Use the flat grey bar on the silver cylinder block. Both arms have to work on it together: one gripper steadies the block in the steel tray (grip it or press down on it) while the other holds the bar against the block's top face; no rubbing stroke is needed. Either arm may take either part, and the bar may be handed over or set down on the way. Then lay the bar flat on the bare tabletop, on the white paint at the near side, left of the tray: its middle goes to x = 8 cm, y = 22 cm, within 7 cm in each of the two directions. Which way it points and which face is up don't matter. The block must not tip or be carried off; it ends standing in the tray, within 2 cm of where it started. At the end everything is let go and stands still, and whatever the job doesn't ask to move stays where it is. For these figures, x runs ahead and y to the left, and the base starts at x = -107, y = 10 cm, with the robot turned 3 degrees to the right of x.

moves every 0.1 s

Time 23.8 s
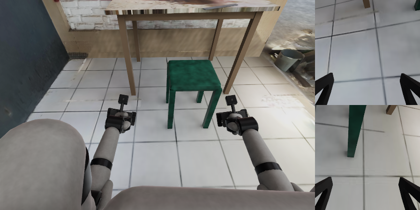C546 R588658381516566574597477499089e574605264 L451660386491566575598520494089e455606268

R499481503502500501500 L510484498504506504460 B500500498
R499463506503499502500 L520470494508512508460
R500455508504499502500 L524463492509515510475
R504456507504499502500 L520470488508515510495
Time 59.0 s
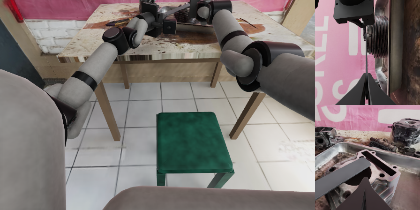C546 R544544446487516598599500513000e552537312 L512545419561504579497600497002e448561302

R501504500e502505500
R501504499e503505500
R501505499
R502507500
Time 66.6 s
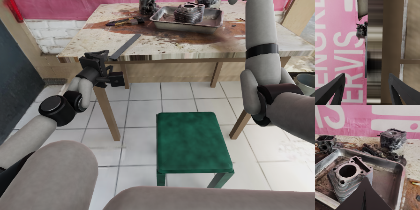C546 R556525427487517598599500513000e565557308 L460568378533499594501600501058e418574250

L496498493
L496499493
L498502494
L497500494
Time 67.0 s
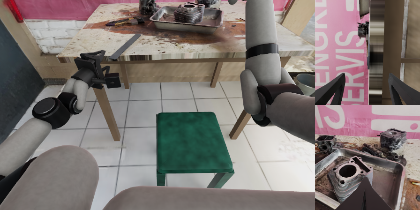C546 R556525427487517598599500513000e565557308 L458567376533498594501600501058e418574247

L496499495
L496500495
L498501496
hold
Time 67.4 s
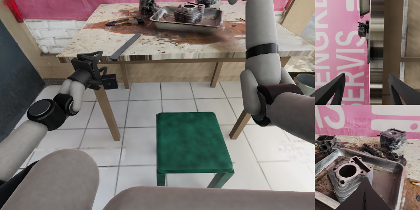C546 R556525427487517598599500513000e565557308 L456567374534499594500600501058e418575245

hold
hold
hold
hold
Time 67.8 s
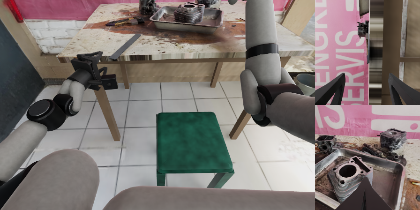C546 R556525427487517598599500513000e565557308 L456567374534499594500600501058e418575245

hold
hold
hold
hold
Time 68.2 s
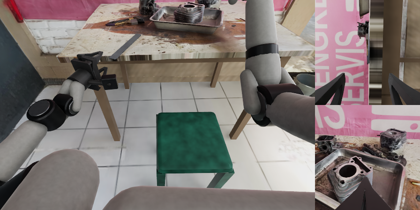C546 R556525427487517598599500513000e565557308 L456567374534499594500600501058e418575245

hold
hold
hold
hold
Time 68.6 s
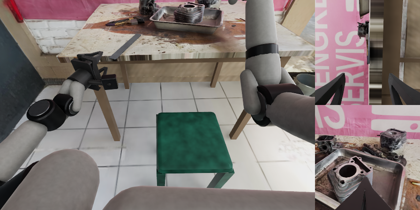C546 R556525427487517598599500513000e565557308 L456567374534499594500600501058e418575245

hold
hold
hold
hold
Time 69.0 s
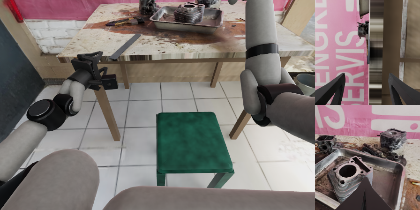C546 R556525427487517598599500513000e565557308 L456567374534499594500600501058e418575245

done
